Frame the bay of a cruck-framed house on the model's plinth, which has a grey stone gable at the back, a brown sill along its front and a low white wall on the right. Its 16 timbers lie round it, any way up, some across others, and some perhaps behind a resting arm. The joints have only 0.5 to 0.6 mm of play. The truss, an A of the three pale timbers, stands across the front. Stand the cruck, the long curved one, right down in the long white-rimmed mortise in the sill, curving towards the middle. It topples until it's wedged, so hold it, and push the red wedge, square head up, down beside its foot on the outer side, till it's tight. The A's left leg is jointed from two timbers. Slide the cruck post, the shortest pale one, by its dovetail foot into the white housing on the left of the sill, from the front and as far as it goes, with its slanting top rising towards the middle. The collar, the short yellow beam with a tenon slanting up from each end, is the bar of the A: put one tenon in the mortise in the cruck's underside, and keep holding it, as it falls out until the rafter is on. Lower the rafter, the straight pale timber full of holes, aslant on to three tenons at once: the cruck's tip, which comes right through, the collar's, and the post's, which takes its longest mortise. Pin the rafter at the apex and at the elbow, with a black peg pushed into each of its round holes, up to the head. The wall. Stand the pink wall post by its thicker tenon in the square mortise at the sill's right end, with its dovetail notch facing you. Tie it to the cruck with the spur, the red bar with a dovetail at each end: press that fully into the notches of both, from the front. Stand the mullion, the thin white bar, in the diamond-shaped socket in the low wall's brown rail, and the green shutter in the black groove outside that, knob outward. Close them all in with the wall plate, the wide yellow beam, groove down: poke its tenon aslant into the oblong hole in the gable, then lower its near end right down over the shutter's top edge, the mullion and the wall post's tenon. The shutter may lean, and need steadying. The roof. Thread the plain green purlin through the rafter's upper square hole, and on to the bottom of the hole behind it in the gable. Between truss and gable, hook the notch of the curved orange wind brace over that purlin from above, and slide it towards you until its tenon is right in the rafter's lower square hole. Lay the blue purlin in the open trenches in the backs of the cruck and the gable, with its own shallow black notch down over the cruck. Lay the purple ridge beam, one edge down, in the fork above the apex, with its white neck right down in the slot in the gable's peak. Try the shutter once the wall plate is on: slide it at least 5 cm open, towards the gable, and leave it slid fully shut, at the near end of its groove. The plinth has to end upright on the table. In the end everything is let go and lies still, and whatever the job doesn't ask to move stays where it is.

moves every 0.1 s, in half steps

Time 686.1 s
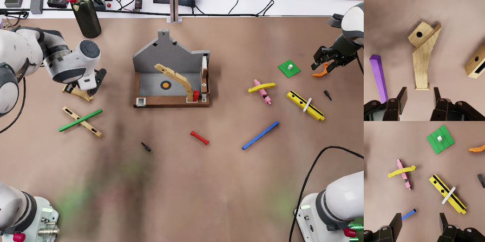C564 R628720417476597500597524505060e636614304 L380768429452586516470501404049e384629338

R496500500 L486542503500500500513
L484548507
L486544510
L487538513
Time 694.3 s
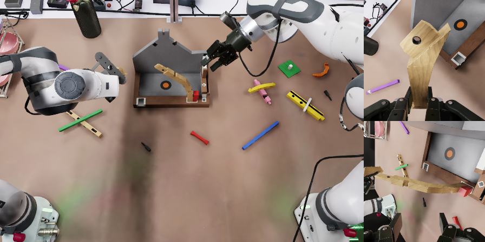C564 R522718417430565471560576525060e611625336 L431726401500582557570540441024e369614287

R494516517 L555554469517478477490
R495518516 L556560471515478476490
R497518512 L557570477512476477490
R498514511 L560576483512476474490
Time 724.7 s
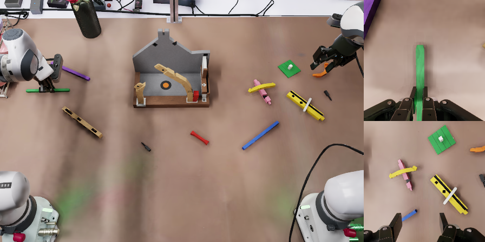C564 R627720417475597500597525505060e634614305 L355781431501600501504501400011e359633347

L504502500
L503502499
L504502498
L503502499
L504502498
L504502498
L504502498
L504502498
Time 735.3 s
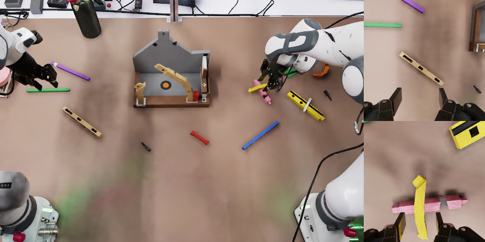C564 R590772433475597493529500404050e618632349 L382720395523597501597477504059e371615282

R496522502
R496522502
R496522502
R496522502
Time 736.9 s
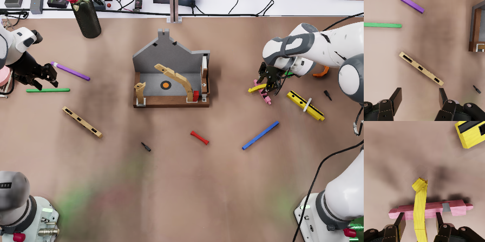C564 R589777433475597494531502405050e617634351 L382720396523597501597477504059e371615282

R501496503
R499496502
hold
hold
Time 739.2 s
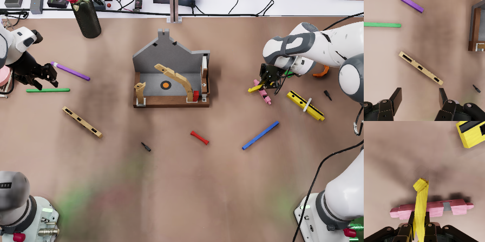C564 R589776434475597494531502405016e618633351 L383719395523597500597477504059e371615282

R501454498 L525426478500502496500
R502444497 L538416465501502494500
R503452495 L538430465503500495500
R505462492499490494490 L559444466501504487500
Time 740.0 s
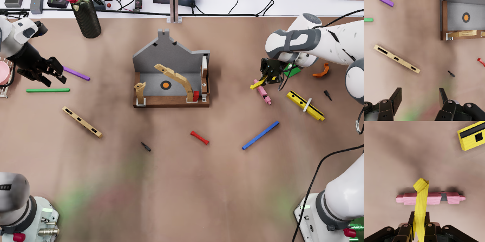C564 R589767433477597491542502409016e618630346 L399704389536593496593463496059e370616275

R503478495502460489490 L603482494497516467500
R503478495502460489490 L605490507495516466500
R501476494503460492490 L606496519494516468500
R503478492503460492490 L605502528492518467500
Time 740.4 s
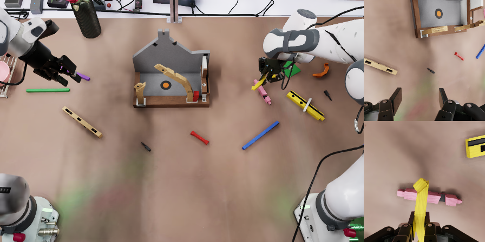C564 R588765433483598489558501419016e618629346 L413702388550586492585449489059e369615278

R504482493501468494490 L579506528492514476500
R504482493501468491490 L578510535493512477500
R503482492501466491490 L582510539492512476500
R500480493501462491490 L593508544494514472500
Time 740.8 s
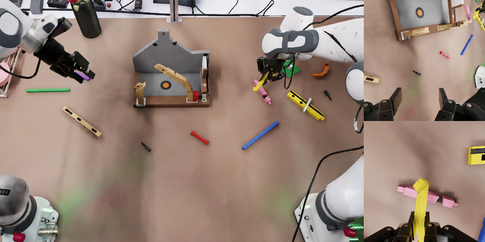C564 R588763432487598487569499428016e617629345 L424702392560579486577439484059e368614288

R500482493500470493490 L575508535494510480500
R498480492500468493490 L576512541494510480500
R498480492500466493490 L578514544492510479500
R496480491501462491490 L590516549493512477500
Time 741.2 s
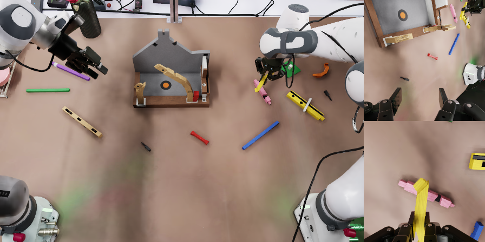C564 R588761431492599485579497438016e617629344 L435703397567572481570431481059e369614299

R495482492501470494490 L573516541493510481500
R495482490500468493490 L577524543493508484500
R496480488500466493490 L580528546495506485500
R496480488501462491490 L591530547495506485500
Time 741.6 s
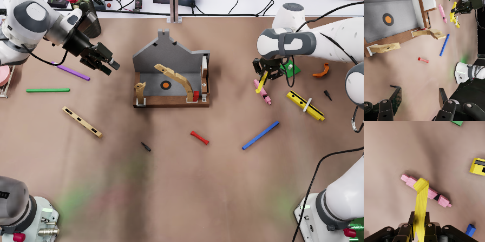C564 R586759430496599485587495450016e616628343 L444705403571566476562425479059e370615311

R496482491500470493490 L574526537496504491500
R493480489500464493490 L576538529499502494500
R492478486499458490490 L581548522
R493480489499462490490 L570544516
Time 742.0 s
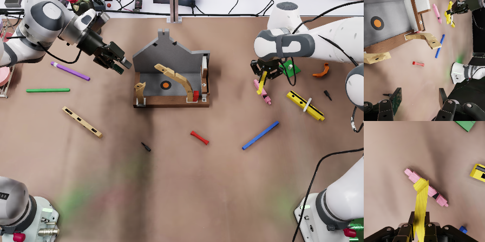C564 R585757428502599484593493465016e616627342 L454710406573563473559422478059e372618320

R488476485499456490490 L553534510
R485476483499450490490 L532522509
R482474479497444489490 L517512511
R479472477496442488490 L512508510
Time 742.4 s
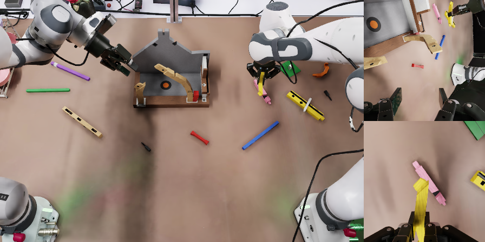C564 R582755425509598484598489487016e614627340 L457712407573563474559422478059e374619322

R477472476497442486490 L513508506
R474472477497440486490 L511508502
R473474476497440486490 L507508500
R473474476495440485490 L503504499
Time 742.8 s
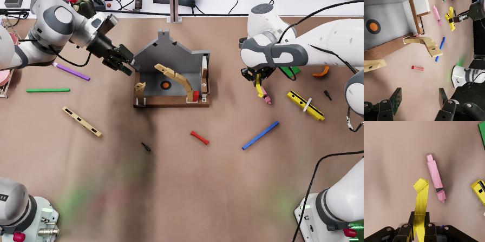C564 R578752421519597486597483515016e612626338 L459713408573563475559422478059e374619322

R471474475495440485490
R471474475495440485490
R468476475495440485490
R467476474493442484490
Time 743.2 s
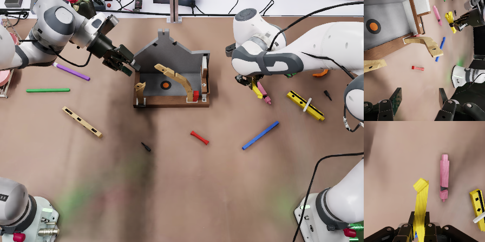C564 R572749417528595490588478542016e610625336 L459713408573563475559422478059e374619323

R464478475493442484490
R463478477493442484490
R460478477493440484490
R460478477492440483490
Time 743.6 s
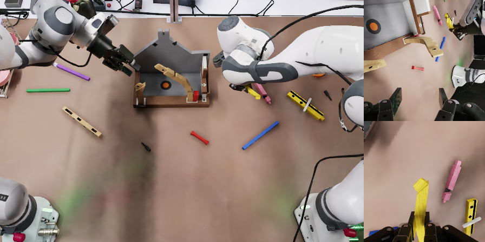C564 R566747412537593495572475565016e607625334 L459713408573563475559422478059e374619323

R457480478493442481490
R454480478493442481490
R451484481493442481490
R448486481491442480490
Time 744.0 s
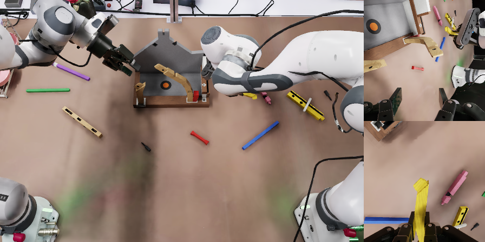C564 R559745407545589503549473583016e604625332 L459713408573563475559422479059e374619323

R447490483489442479490
R444492484489442479490
R440498486491444478490
R436502488491444478490
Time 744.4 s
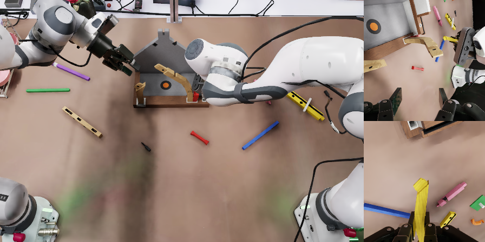C564 R552742402551585512522474594016e601626330 L459713408573563475559422479059e374619323

R438504489491448478490
R442506494489454479490
R450506497491460480490
R464508505494472487490
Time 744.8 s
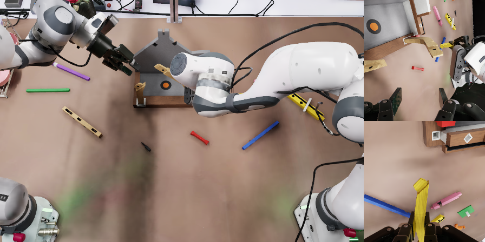C564 R545742399555581520500477597016e597627330 L459713408573563475560422479059e374619323

R469508509496476488490
R473506509495478490490
R471506508496478488490
R469506504496478488490
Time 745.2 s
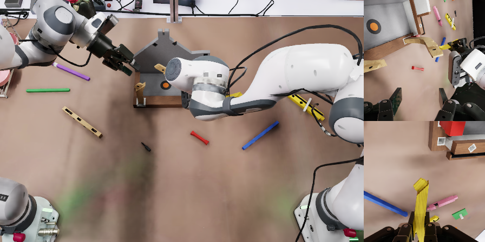C564 R542741398556580523490479597016e595628331 L459713408573563475560422479059e374619323

R467506503496478488490
R467506503496478488490
R472508506496482491490
R479508508497488493490
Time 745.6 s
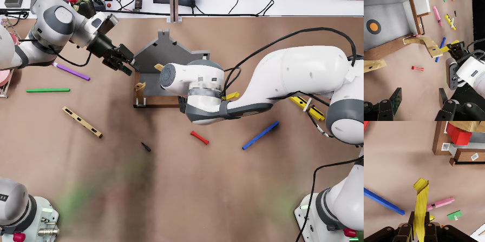C564 R540741397557578526483481597016e594629331 L459713408573563475559423479059e374619323

R484508511499492494490
R485508512500492496490
R485506512500492496490
R486508510499492497490
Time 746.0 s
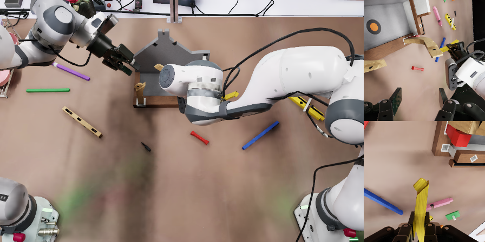C564 R539741398557578527481481596016e593629331 L459713408573563475559423479059e374619323

R486508508499494497490
R490506505
R495504504
R499500502
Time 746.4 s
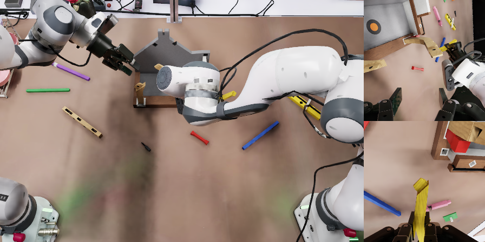C564 R538743399557577528479481596016e592631332 L459713408573563475560423479059e374619323

hold
R503496499
R503496499
R504496498
R504496498
R504496498
R504496498
R504496498
R504496498
R485496490497486493490
R467494484495472485490
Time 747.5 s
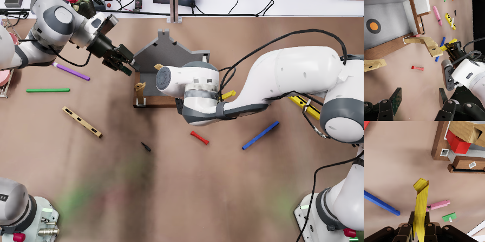C564 R537742399558576529475482595016e591631332 L459713408573563475559422479059e374619323

R450494478492460479490
R437498477492456476490
R430506480491454473490
R429514486489454472490
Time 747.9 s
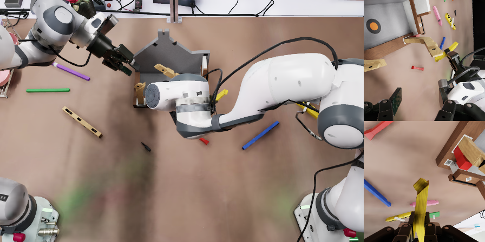C564 R529739394558570541452490587016e588632330 L459713408573563475559422479059e374619323

R431518490489456472490
R432520492489456472490
R433518493490456470490
R433516493491456469490
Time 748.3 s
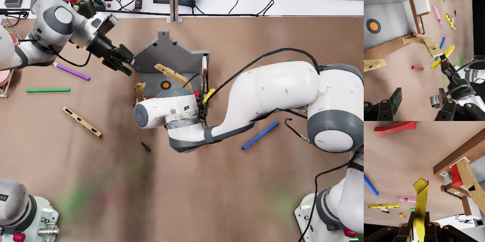C564 R521739392557564552431502573016e582636329 L459713407573563475559422479059e374619322

R433516493491458469490
R433516493492458467490
R434516496492458467490
R436518497494458465490
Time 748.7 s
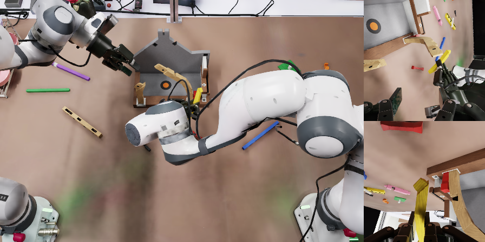C564 R512739391553556564418516554016e577640328 L459713407573563475559422479059e374619322

R437518498494460465490
R439518499494460465490
R441518500495460464490
R442518502496460462490
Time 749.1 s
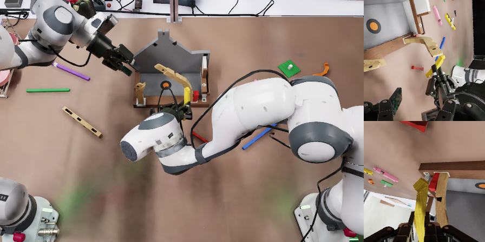C564 R504739390547548574412532535016e573643326 L459713407573563475559422479059e374619322

R446520504496462462490
R446520504498462461490
R449520506498462461490
R451518510499462460490
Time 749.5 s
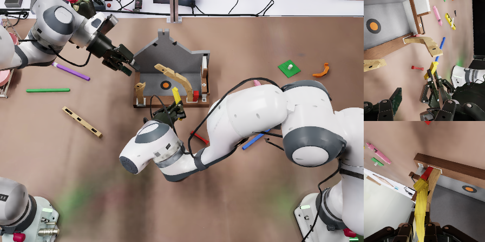C564 R496739391539540583415550516016e570646325 L459713407573563475559422479059e374619322

R455518512501462461490
R457518513502462459490
R460520515504462460490
R462524516504460460490
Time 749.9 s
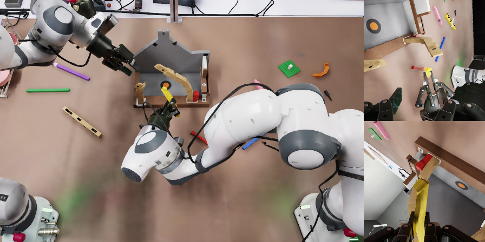C564 R490737392529531590425566502016e568648324 L459713407573563475559422479059e374619322

R466526516504460460490
R469526519505460458490
R474524519506460457490
R476524520506462457490
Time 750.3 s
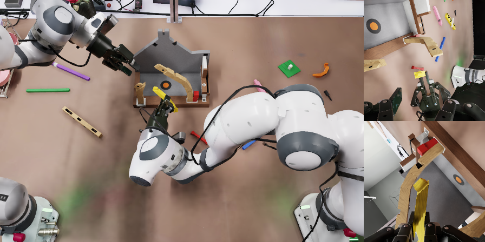C564 R485738396517522596441580492016e567648324 L459713407573563475559422479059e374619322

R480524521508462458490
R482522522510462457490
R486520522510462457490
R489518521510462457490
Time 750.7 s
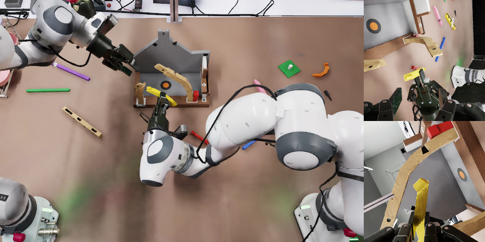C564 R481738400503513599460591489016e567648325 L459713407573563475559422479059e374619322

R494516520512464458490
R497512519514466459490
R503510518513468461490
R505508518512468463490
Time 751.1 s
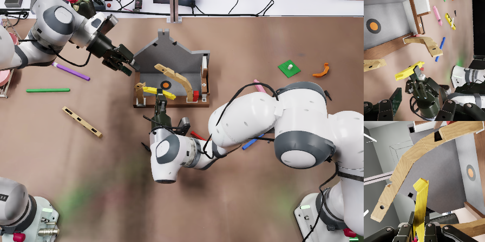C564 R478739404488504599480598493016e568648326 L459713407573563475559422479059e374619322

R508508514511472464490
R510506514511474467490
R513508513508478472490
R514510511505482477490
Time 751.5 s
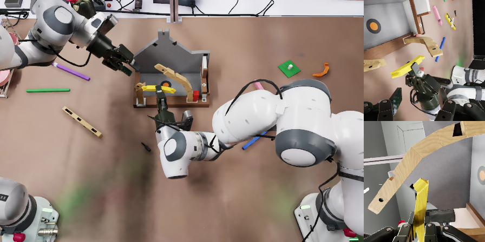C564 R477738407477499597495600500016e569647326 L459713407573563475559422479059e374619322

R514510509502486482490
R514510509499490487490
R514510509498494492490
R514510511497496493490
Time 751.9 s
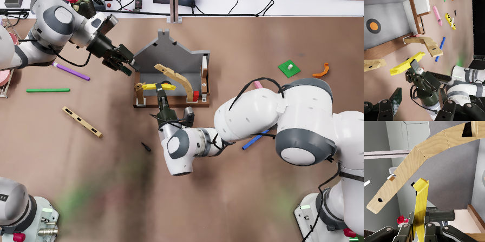C564 R477738410474497597499600502016e570647327 L459713407573563475559422479059e374619322

R514512509494496494490
R513514506494496494490
R511514502494496494490
R511512502493498496490
